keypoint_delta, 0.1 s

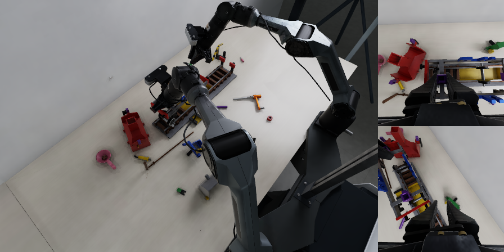R 13 645 707, -52 85 -10, -28 -5 96, 23. L -82 663 507, -33 90 30, 67 0 74, 20. Camera 797, 0 85 52, 100 0 0

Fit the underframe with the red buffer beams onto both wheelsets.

R500502500501500496499500505 L495511500486500485513500515
